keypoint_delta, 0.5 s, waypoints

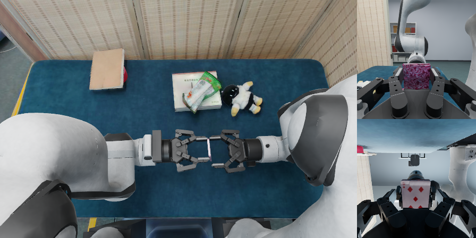R 104 716 167, -100 0 -4, 4 0 -100, 81. L 71 679 166, 100 0 4, 4 0 -100, 53. Camera 871, -1 93 37, 100 2 0

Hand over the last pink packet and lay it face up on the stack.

R500498500500504496500504504 L501496500499503517499503487
